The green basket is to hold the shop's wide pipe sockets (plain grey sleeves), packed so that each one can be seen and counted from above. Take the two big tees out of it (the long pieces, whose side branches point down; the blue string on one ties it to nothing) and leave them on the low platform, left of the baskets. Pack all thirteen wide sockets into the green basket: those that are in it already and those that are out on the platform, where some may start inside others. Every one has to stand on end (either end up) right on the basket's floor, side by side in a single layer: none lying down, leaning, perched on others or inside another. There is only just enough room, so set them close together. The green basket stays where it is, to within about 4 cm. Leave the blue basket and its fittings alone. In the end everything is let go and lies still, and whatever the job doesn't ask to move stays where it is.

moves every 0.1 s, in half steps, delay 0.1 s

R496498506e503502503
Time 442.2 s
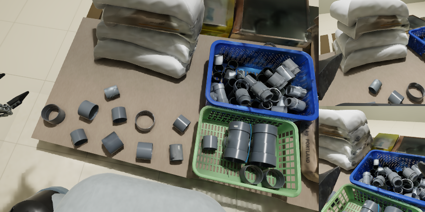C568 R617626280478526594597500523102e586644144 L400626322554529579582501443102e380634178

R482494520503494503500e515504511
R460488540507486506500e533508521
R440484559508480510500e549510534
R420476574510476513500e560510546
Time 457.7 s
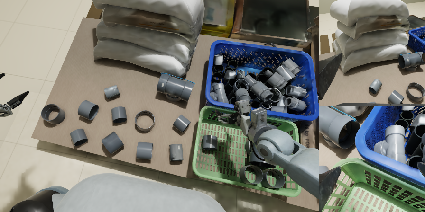C568 R578704327486570570598498521101e633607211 L400626322554529579582501443102e380634178

R571498425480544500500e489554401
R583498418475544502500
R598500407469546504500
R603504410476538504500e452594384
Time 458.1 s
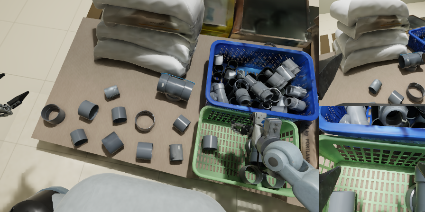C568 R593705312505581558600499492101e631616193 L400626322554529579582501443102e380634178

R604504418484528504500e450566391
R594524420493516505500
R601534419
R578558422
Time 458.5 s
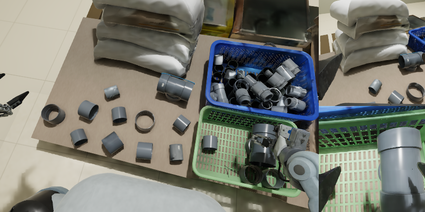C568 R613707297512586550597500477101e622625173 L400626322554529579582501443102e380634178

R558562441
R526552468
R509544481e513464516
R499524492e516466517
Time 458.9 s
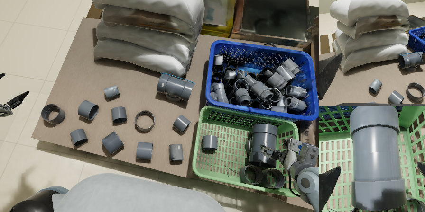C568 R623717288513586549597499476101e618621166 L400626322554529579582501443102e380634178

R498512490
R498504494
R497502497
R497502497
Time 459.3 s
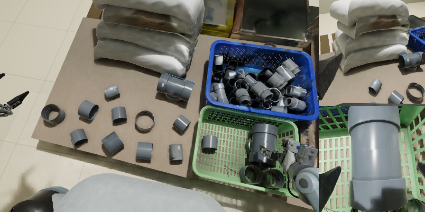C568 R623719287513586549597499476101e621617169 L400626322554529579582501443102e380634178

R497502497
hold
R499510503
R499520509
R503540518
R508552525500500500500
R509550522e532484562
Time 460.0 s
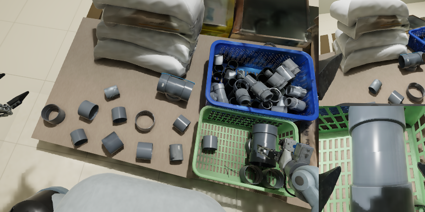C568 R623724290512586549597500476101e623617174 L400626322554529579582501443102e380634178

R509542516e525486555
R508530508
R508520503
R503512501
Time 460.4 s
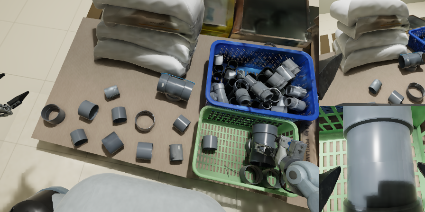C568 R624731294512586549597500476101e628615183 L400626322554529579582501443102e380634178

R500504500
R501502497500500500486
R501500497500500500486
R498500496500500500489
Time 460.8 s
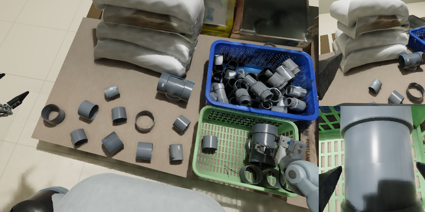C568 R625731294512586549597500476098e628615185 L400626322554529579582501443102e380634178

R498500496500500500490
R499500498500500500490
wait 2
R500488500
R500478500
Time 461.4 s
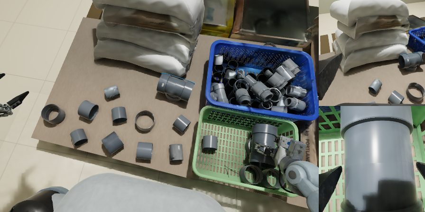C568 R624731293512586549597500476098e628615183 L400626322554529579582501443102e380634178

R499442507
R497414514
R481380527
R464360534
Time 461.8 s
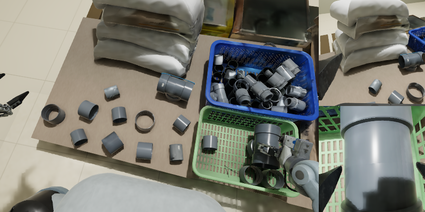C568 R623718292512588546597500475098e625616177 L400626322554529579582501443102e380634178

R439358551508498499490
R422368558507498497490e518484534
R399392564506496498490
R387412566504496498490
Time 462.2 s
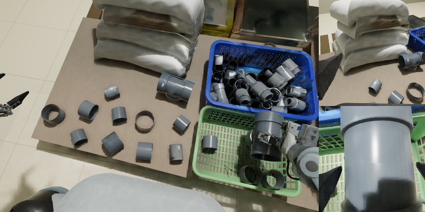C568 R611697300512587548597500474098e625616179 L400626322554529579582501443102e380634178

R377432568506490498490
R375438575509484496490
R371456571512478497490
R370464573514476496490
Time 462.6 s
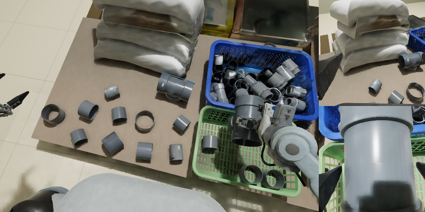C568 R583684314509585552599500483098e633613205 L400626322554529579582501443102e380634178

R370476569512472497490
R370482567513468499490
R388490559509472501490e484460617
R403494553504474500490e477454607
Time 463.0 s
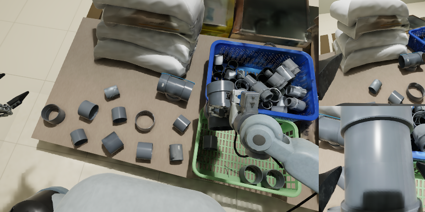C568 R560681325499581558600500501098e633609227 L400626322554529579582501443102e380634178

R432494545503478497490
R447494539504484498490
R449496534502484499490
R443496535500484500490
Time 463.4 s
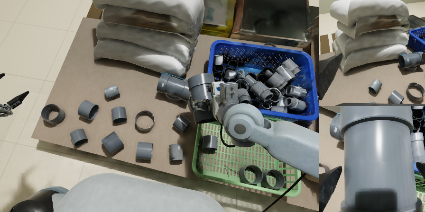C568 R545681332490581558599500516098e628603244 L400626322554529579582501443102e380634178

R419496549499478498490e456464587
R395500561497474499490e437452608
R382504571494472496490
R382508577493474494490
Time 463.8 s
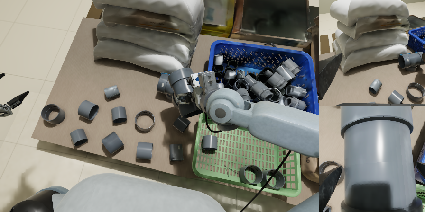C568 R524683341480583552593500536098e616596264 L400626322554529579582501443102e380634178

R375512580494478496490
R376520577494482496490e372456605
R376532573497488499490e363462593
R388538579
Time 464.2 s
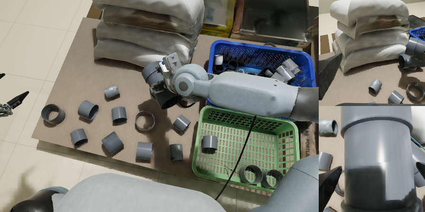C568 R500688353475586544587501549098e597593284 L400626322554529579582501443102e380634178

R394560572
R392576562e379552563
R414592553e396564547
R435602546
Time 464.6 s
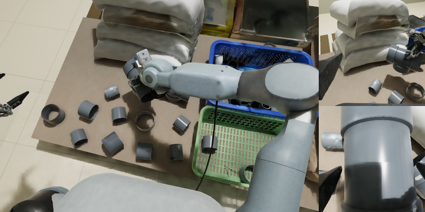C568 R478701365475586544587500550098e573599297 L400626322554529579582501443102e380634178

R465598532
R477582518
R493554514
R495538509
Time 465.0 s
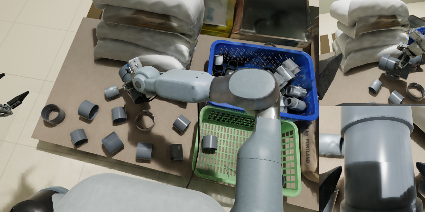C568 R471719369476586545587499549098e562611302 L400626322554529579582501443102e380634178

R496514506
R493500505
R494492507
R496492506
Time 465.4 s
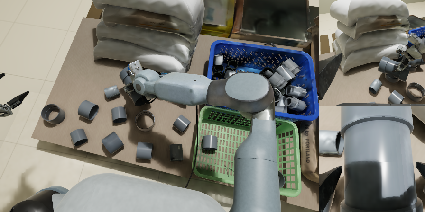C568 R471723369476586544587499549098e562616302 L400626322554529579582501443102e380634178

R495492504
R495492504
R498494505
R498496505
R499496503
hold
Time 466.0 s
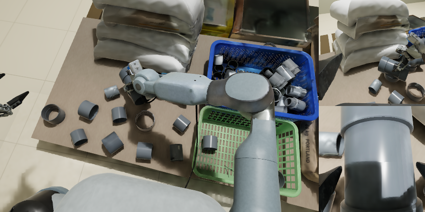C568 R471723370475586545587499549098e561616302 L400626322554529579582501443102e380634178

hold
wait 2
R500514500497498499490
R501530502
R500544500
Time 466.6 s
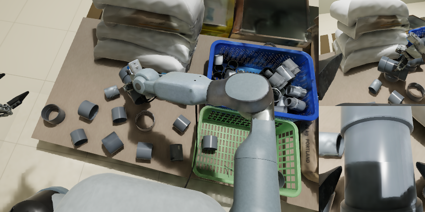C568 R471724371476586545587499550098e561618302 L400626322554529579582501443102e380634178

R498550496
R498538494
R498526496
R497512499
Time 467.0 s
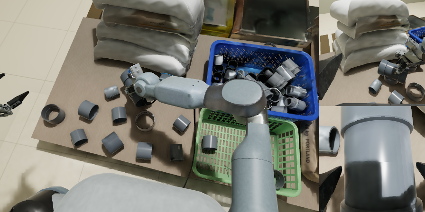C568 R471731370476586544587499550098e561625301 L400626322554529579582501443102e380634178

R499506498
R498504496
R498504496
R499504498
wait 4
R499500498500500500514 L511508500
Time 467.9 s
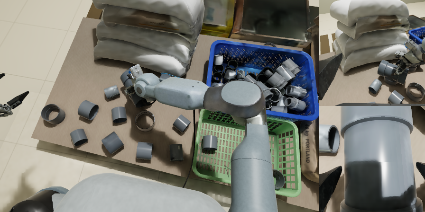C568 R471732370475586544587499550098e561626301 L400626322554529579582501443102e380634178

R499498498 L520516502498504501500
R500484500 L551540503497512503500e495472498
R500472500 L574558506496518506500e486466504
R504434500 L601580504492526508500
